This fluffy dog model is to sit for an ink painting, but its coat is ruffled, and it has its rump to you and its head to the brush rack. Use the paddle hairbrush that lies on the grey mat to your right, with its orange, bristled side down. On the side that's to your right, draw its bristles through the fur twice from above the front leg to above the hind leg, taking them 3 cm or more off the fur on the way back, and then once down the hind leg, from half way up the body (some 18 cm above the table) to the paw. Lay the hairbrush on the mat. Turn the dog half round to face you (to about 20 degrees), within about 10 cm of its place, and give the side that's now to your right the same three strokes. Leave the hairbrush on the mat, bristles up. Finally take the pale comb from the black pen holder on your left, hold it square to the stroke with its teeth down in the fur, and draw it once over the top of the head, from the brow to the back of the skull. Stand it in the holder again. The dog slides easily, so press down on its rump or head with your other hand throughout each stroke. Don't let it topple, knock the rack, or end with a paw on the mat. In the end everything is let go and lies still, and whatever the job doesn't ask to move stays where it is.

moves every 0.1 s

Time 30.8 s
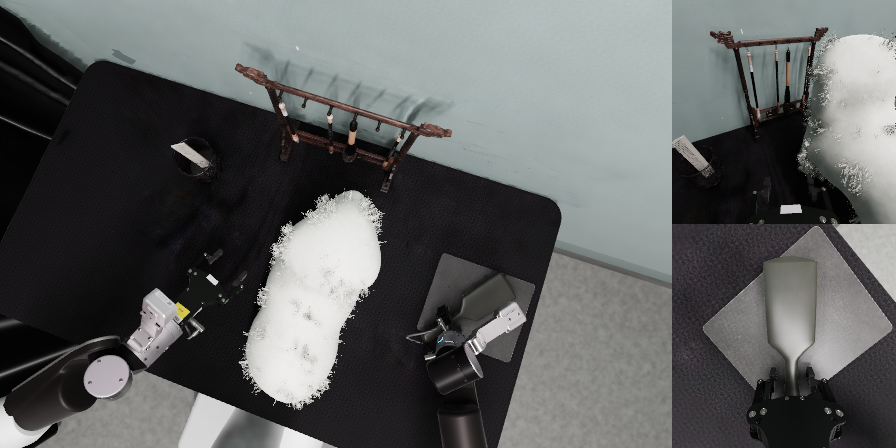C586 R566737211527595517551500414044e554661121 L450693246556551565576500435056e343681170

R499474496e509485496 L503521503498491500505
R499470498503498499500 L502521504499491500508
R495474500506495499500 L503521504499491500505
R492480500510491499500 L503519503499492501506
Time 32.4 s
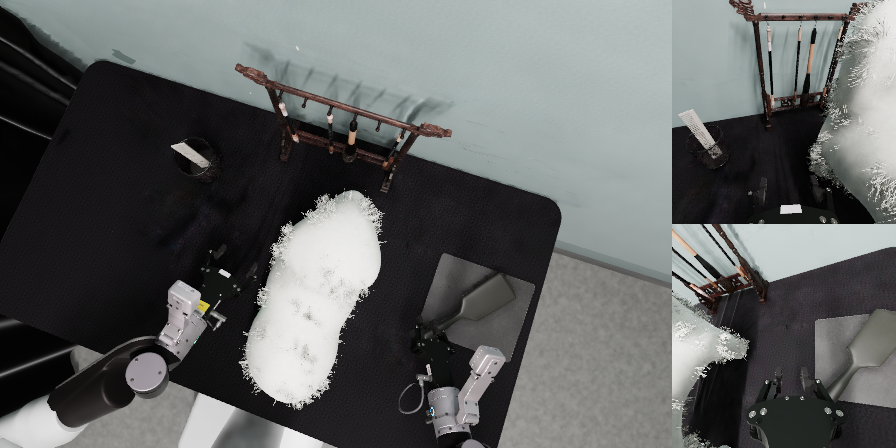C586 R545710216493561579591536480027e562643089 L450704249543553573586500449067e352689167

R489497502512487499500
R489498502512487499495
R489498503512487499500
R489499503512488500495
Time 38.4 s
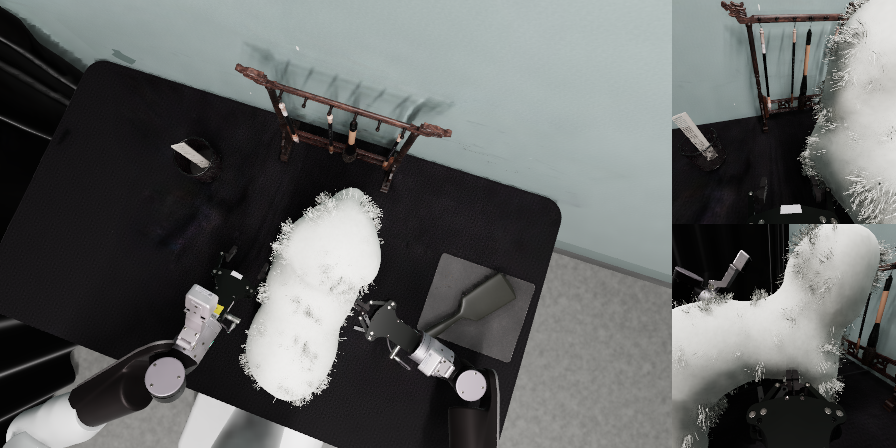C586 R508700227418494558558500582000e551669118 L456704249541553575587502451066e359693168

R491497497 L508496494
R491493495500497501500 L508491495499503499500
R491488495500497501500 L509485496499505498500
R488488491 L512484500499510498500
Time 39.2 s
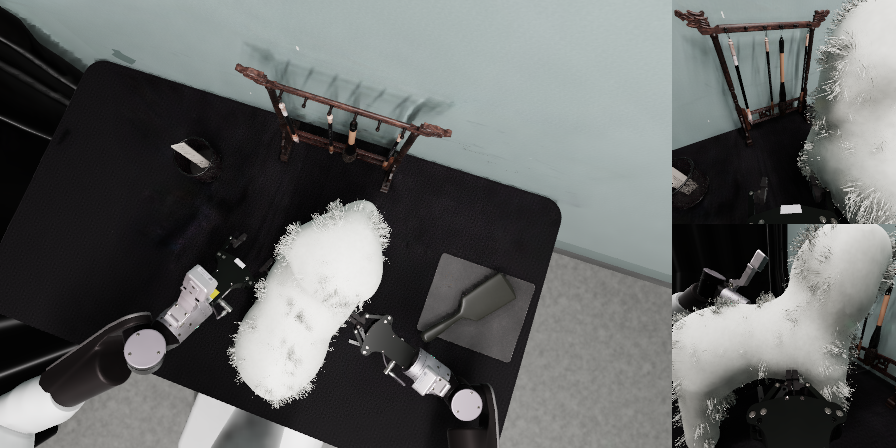C586 R505697220421495561561500579000e555664109 L461700253559553560571501429065e352683178

R475497474500503501500 L520496506500521499500
R475496475500505502500 L523495503500522499500
R475495476501505502500 L524495501499522499500
R474495477501505502500 L526495498499522499500
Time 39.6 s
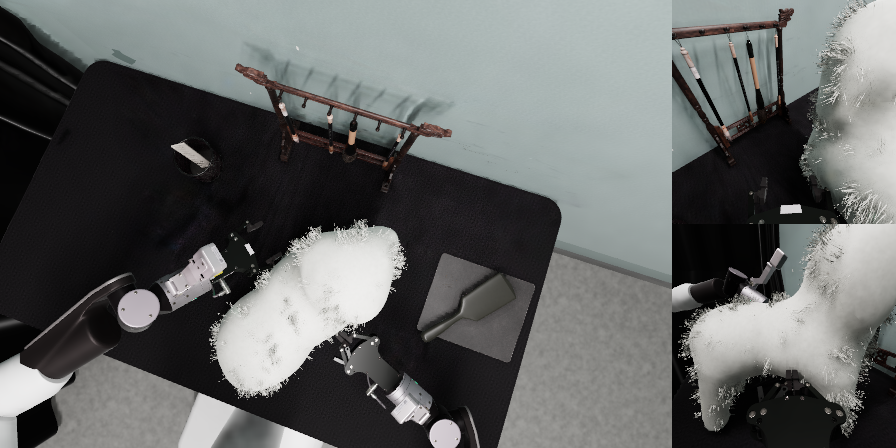C586 R498697212428495569569500573000e558661099 L467699258573554542549502413065e351674188

R474494479501506502500 L527495496499522498500
R474493481501507502500 L528495493499522498500
R474493482501507502500 L529495491499522499500
R475493484501507502500 L531495488499523499500
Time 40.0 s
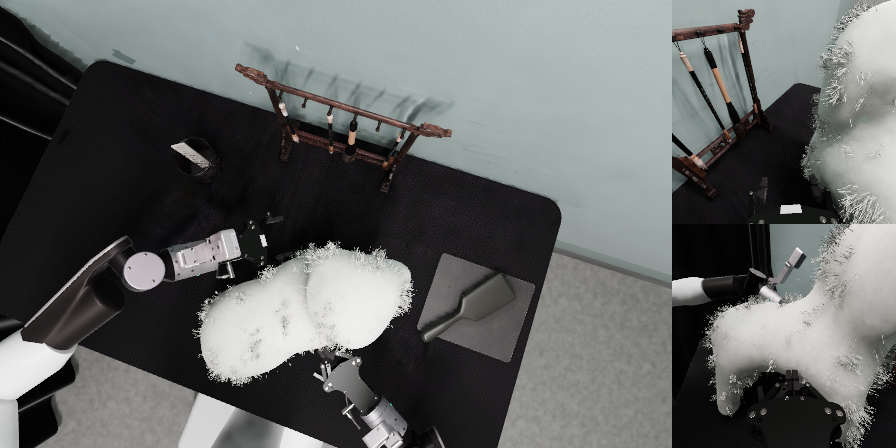C586 R490697205436495577577500564000e558658092 L475699259582554520523502403065e357668197

R476493486501508502500 L531494486498523498500
R477493488501508502500 L531495484498522499500
R477494490500508502500 L531495482499522499500
R477494492500509502500 L530495479499523499500
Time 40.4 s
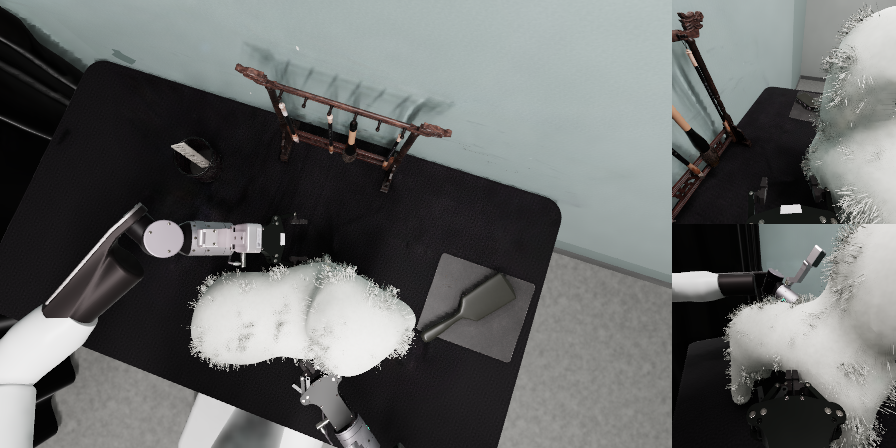C586 R481697200445495584584499555000e557660089 L485699256584554496494502400065e370663204

R477493494501509502500 L529496477498523499500
R477494496501506502500 L528497475498520499500
R477496498501503502500 L527498474499517499500
R483501500e491517499 L520504476499512500500
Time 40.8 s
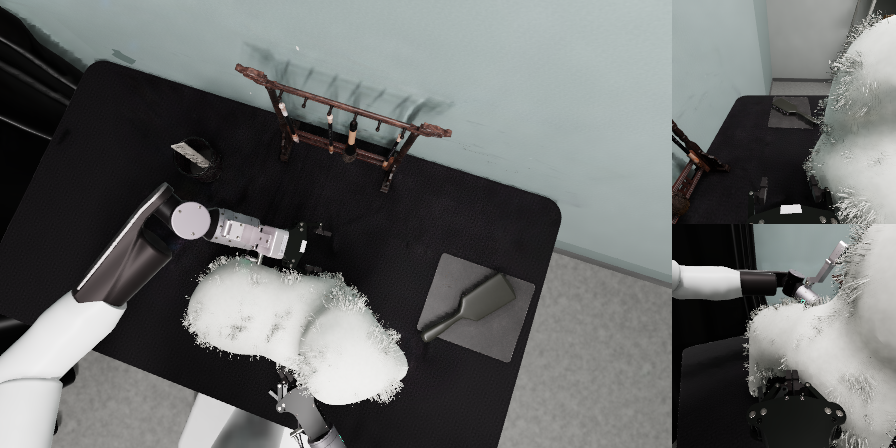C586 R471696197450494587587500550000e554665088 L494698250582553477472502404065e383659208

R489505501501500501500e492514500 L513510480498508501500
R497507503 L506514487498504501500
R502509503 L502516491499503501500
R501508499 L503513495
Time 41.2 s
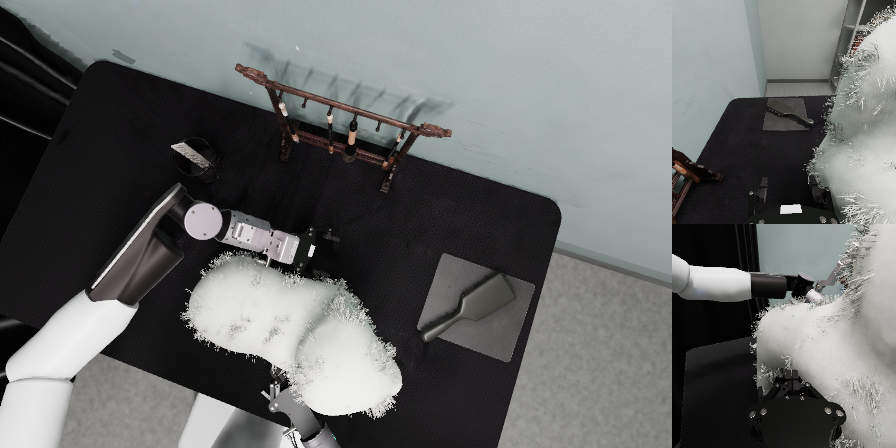C586 R468698197450492586586500551000e552668088 L497701248581552474468502405065e388659208

R499507494 L504510499498502502500
R497504489 L505505506e517490503
R495502484498500500500 L505501513500500500500e520487504
R505500481497498499514 L491497519501498498500
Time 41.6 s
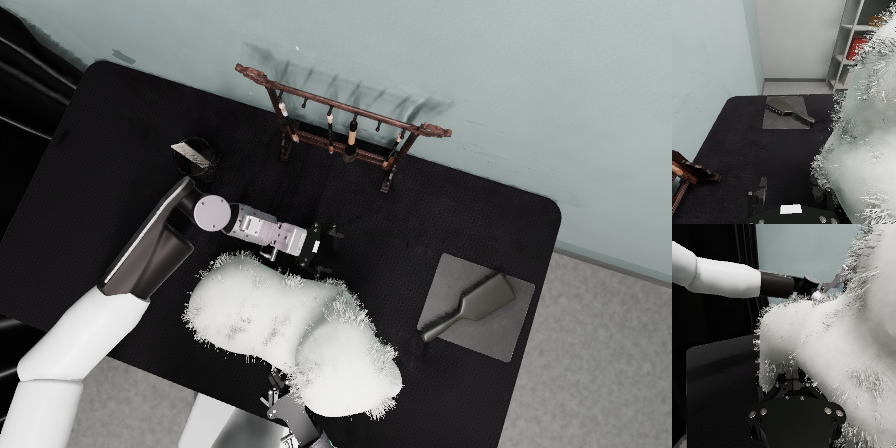C586 R468698193450493586587500550001e552666086 L498702250581552472467501406067e392657209

R517499481497496497507 L477494520500497497500
R526499485497496497507 L466494520500495497493
R528497488497497497500 L462495519500495497493
R529496489498497496500 L462495516500495496495
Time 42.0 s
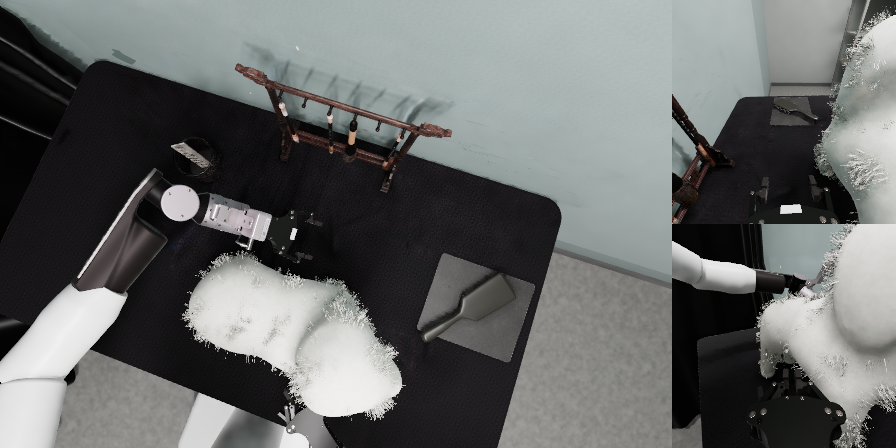C586 R477698186445498584584500555008e557654082 L487700257584548476471503404061e385657209

R519497493499498497500 L474497511500497498500
R519499495498498497505 L474497510500497498495
R523497494498497498500 L470494511500497497495
R530497495498497496500 L461495515499495496500
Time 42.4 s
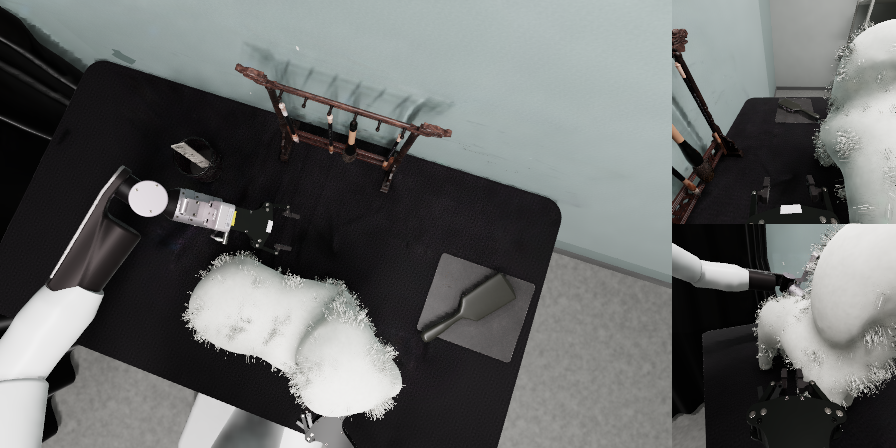C586 R486696183442502581581499558012e560644080 L476698261587544480475504403057e376658208

R521499497498498497500 L473497510499496498500
R521500501499498497505 L472499507500497498494e477494497
R525500503498497497500 L468497505500497496494e472494495
R533500505498497496500 L458500509500495498500
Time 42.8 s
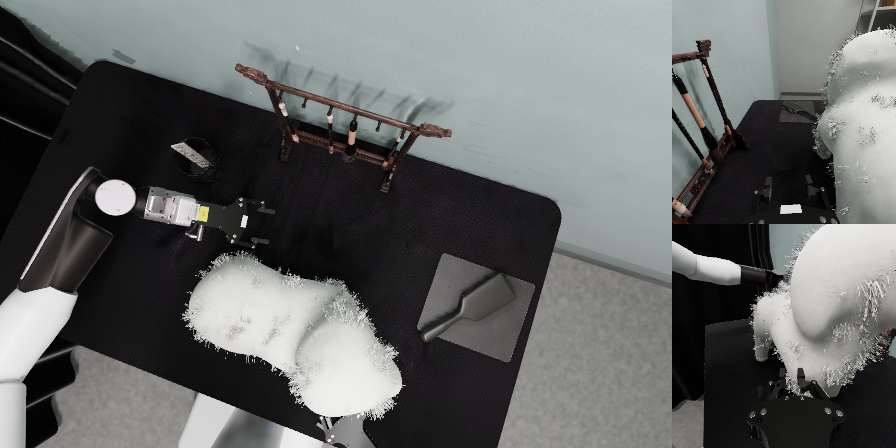C586 R495696183439507579579498562017e560638079 L465697264590540483480504402052e367657206

R521499504499498497500 L473500505500496499500
R520500507499498497505 L473500501500497498495
R523501509498497498500 L468498498500497497495
R530500512498497497500 L459501499500495497500
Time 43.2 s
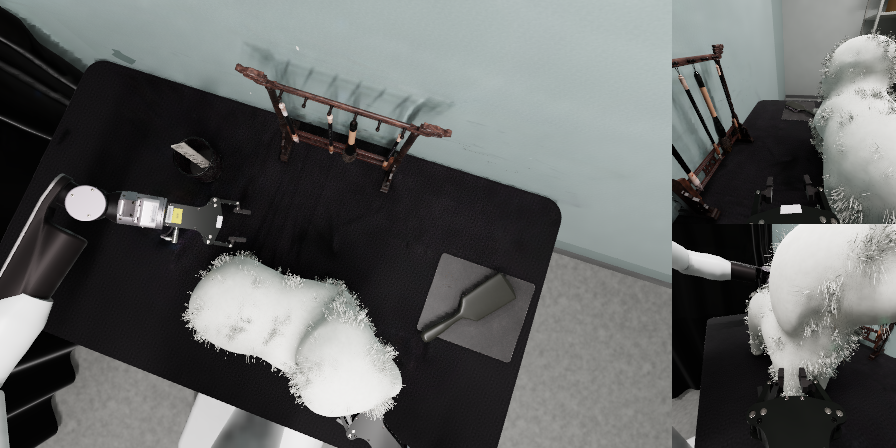C586 R503696186436511576576497565021e561635079 L453696264592537487484505401047e357657202

R520500508498498497500 L472501499500497498500
R519500513499498497505 L472502495500497498495
R520500519498497497500 L469499489500496496495
R524499524498497497500 L462502489500495497500
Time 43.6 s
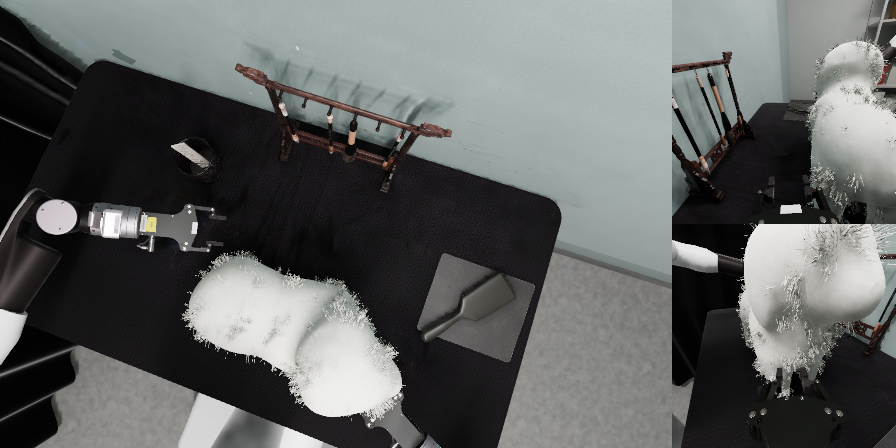C586 R511697191433516572573496569026e561637081 L442696261594532491489506401043e347656196

R521498525498497497505 L466502481499495497494
R520498527498497497505 L470501476499495497495
R519497528499497497500 L471502472500496497500
R513497519 L481502483
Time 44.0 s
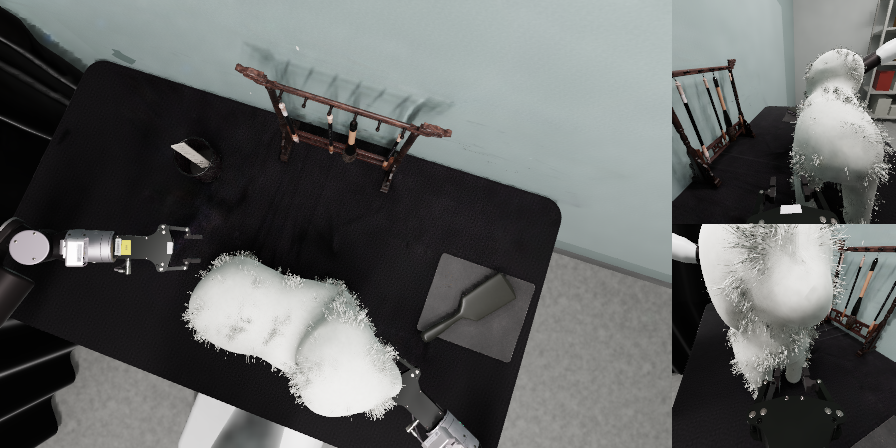C586 R519697200430521569569495572031e561643086 L432696252596527497495506400038e334652187

R509498519499498498505 L482502481499498499494
R508501523498497498500 L481499475500496497494
R510497530499497498500 L475502469499496497500
R506498520 L483504479
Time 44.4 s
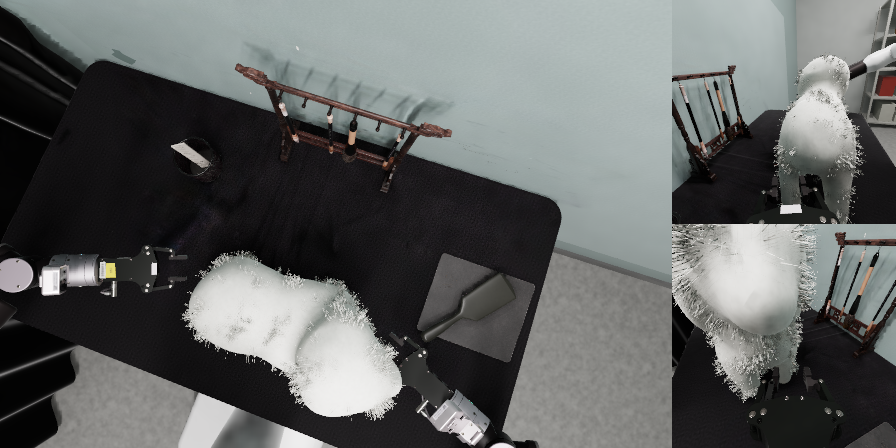C586 R522697208428525565566496575035e561649092 L425696243597523500499506400033e327646179

R503497522499498498505 L490504478499497499495
R501500527498497497505 L494500470500496497495
R500496534499496497500 L491502461499496498500
R500497534498496497505e493518534 L495502462499496498494
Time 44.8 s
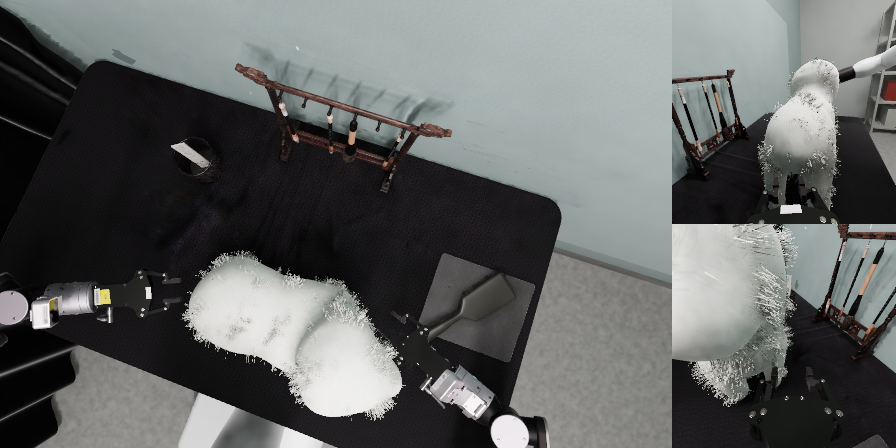C586 R523698218427530561562495578041e560654102 L423695232598518506505507400028e322638174

R500497533498497498505e492515535 L499502462499496497495
R499496533499497499500 L502503461498497497500
R499498522 L500503473
R494498522498498498505 L504502475499498498495
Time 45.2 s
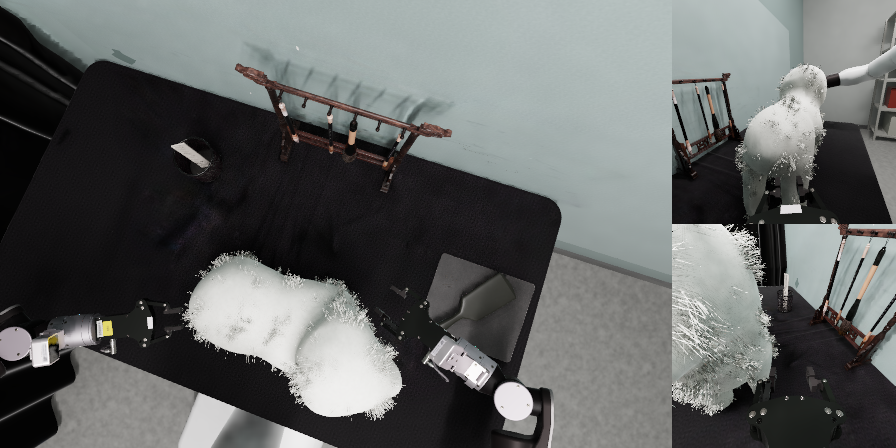C586 R523697229425534557560496580045e558658115 L424696219599514510509505401024e320632171

R491501524497497497505 L509500472500496497495
R487497529498496497500 L512501464499496497500
R484498527498496497505 L518501469499496497494
R481498526498496497505 L523501472498496497494
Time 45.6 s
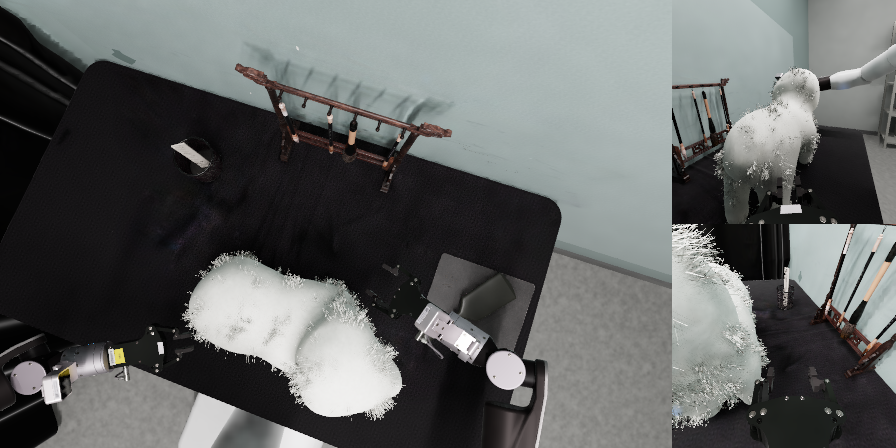C586 R518697239424539552555496583052e554658126 L430696207598509516516505401017e320631170

R479499525497496498500 L527500474499497496500
R486499516498497499500 L518500482499498497500
R485500514499497498505 L519500485498498497495
R482503517498497497505 L526502483499497497495
